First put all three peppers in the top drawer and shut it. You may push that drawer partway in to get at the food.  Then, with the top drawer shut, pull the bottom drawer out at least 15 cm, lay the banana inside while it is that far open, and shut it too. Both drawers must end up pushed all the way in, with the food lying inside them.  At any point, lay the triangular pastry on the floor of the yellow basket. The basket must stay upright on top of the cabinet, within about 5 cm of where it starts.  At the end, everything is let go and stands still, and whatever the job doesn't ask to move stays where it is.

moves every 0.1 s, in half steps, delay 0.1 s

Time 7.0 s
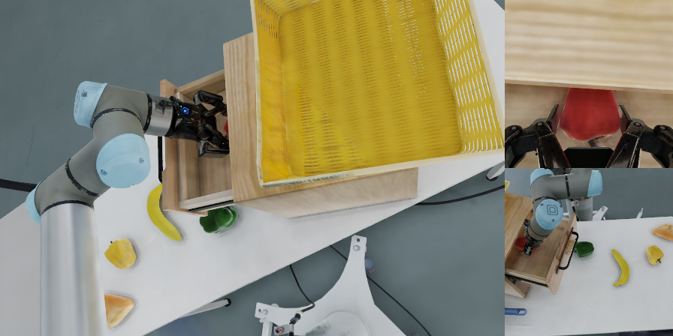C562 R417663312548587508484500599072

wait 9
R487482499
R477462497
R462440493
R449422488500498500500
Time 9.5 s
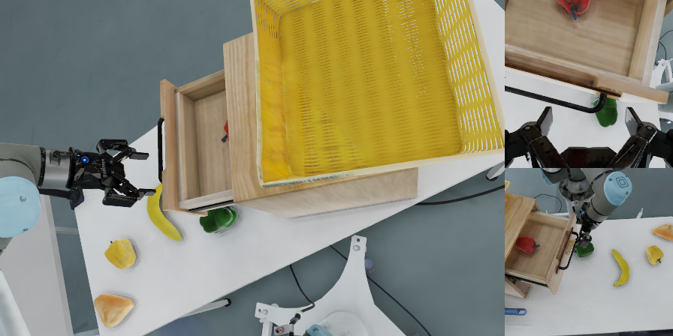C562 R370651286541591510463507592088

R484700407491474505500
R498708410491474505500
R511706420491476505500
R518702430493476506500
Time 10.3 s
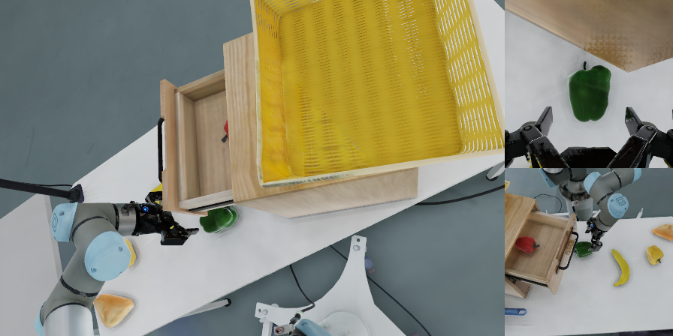C562 R368695269534593512446509583088

R509534493
R506518496
R503510497
R503506499
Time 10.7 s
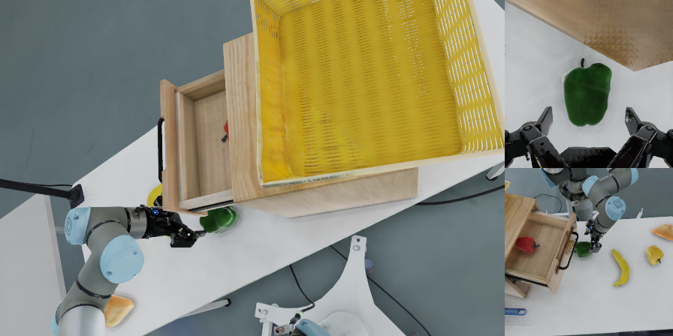C562 R369700268534593512444510582088

R503504499
hold
hold
hold
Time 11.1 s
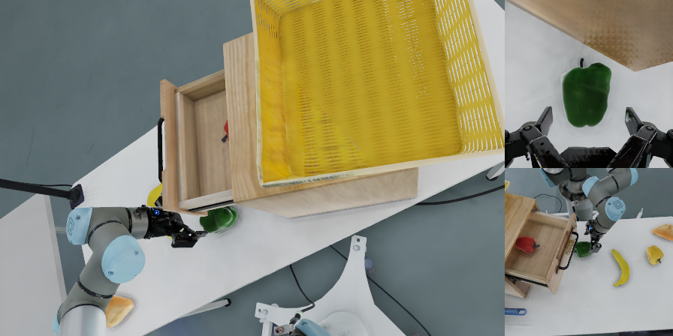C562 R370700268534593512444510582088

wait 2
R507520503
R515542506
R524570510
R534590512
R532588511
R529578510
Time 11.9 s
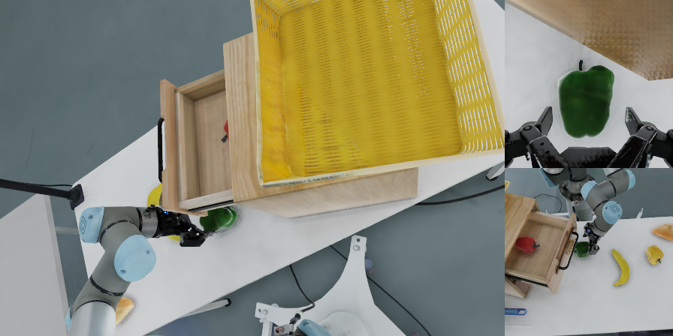C562 R372707269534593512444510582088

R520554508500500500460
R513534505500500500460
R507518503500500500460
R504508502
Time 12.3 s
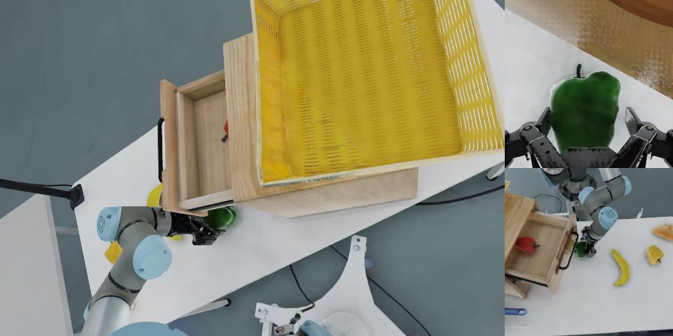C562 R375715270534593511444510582081

R502500501500500500460
R502498501500500500460
R502498501500500500460
R502498501500500500460
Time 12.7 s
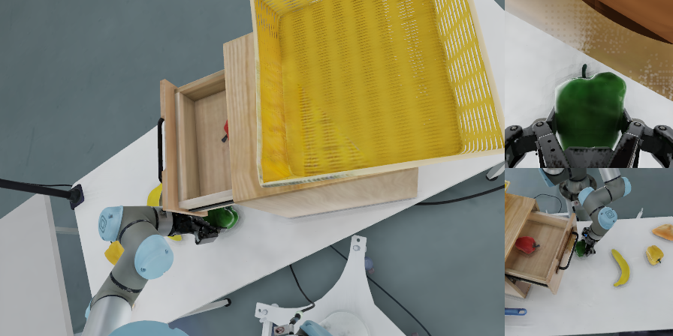C562 R375715270534593512444510582072

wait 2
R496476498
R493456497
R468422493500506500490
R441392491501510503490
R420360489501516503490
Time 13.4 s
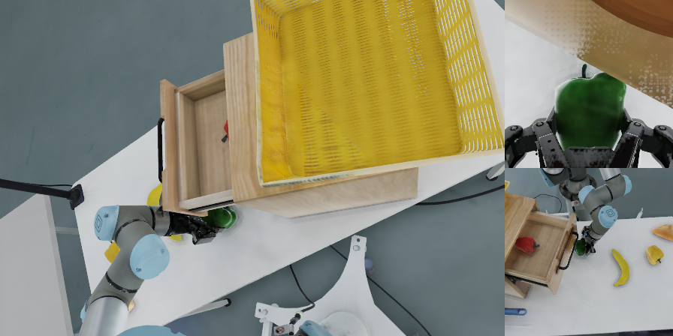C562 R374711270534593511445510583072

R408338486501520503490
R418312488501524503490
R434294488499524502490
R454282492499526502490
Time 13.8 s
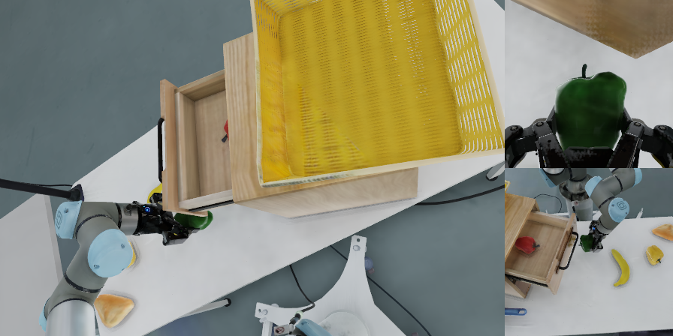C562 R364694268534594509451510587072

R470274494499526502490
R487270501499526502490
R499268508501526503490
R523278522501526503490
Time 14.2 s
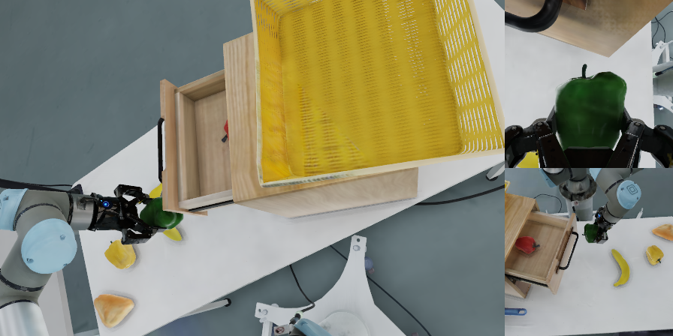C562 R360668268534594505460510591072

R545286533501526503490
R580320548500526500490
R608350557500526500490
R644396570500526500490
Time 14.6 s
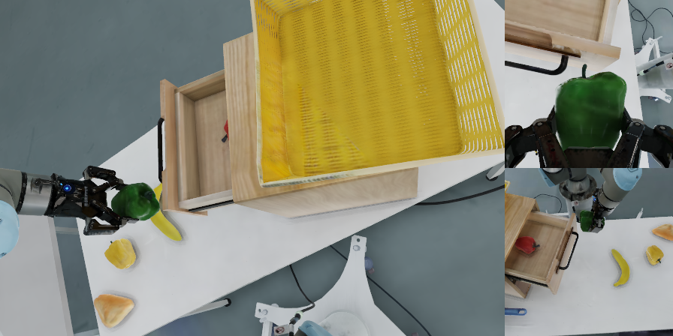C562 R364643272534594501470510595072

R669432578500526500490
R680476582500526500490
R683506581500526500490
R661552577500522500490
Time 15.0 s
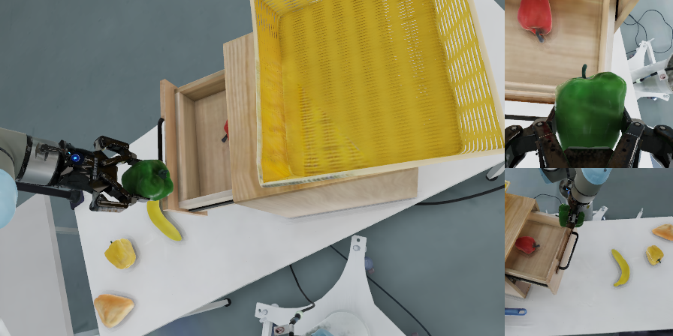C562 R382634281534594497481510598072

R637590571500516500490
R599620558500510500490
R569638548500506500490
R543630533
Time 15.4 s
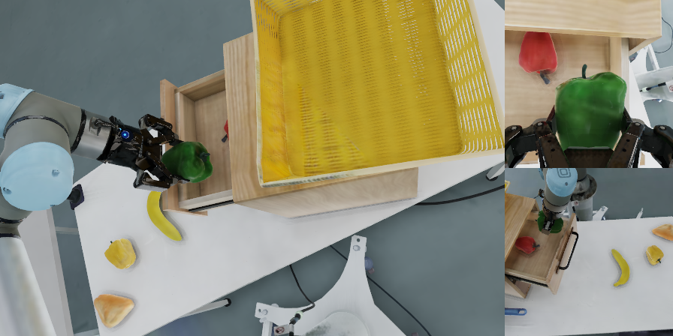C562 R399643290534594494488510599072

R524618521
R513590512
R504568506
R501542503501500498514
